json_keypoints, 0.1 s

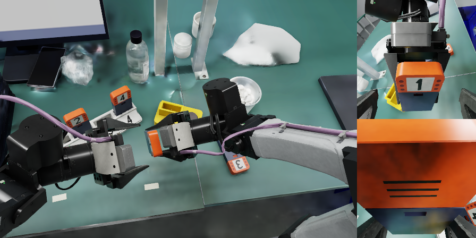R 269 -36 147, 8 92 -38, 86 13 49, 53. L 231 3 211, 26 -92 -29, -88 -10 -46, 78. Camera -1 -1 707, 49 -15 -86, -16 -98 8
{"right": {"points": [260.4, -146.0, 193.0, 238.1, -40.4, 129.3, 300.9, -30.8, 164.7]}, "left": {"points": [200.4, 113.9, 245.8, 188.0, -1.5, 188.2, 274.3, 8.3, 233.2]}}

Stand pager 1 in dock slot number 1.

{"right": {"points": [261.2, -145.5, 196.6, 257.1, -36.5, 144.3, 284.0, -32.5, 160.0]}, "left": {"points": [200.3, 113.9, 245.9, 187.7, -1.5, 188.1, 274.5, 8.3, 233.3]}}
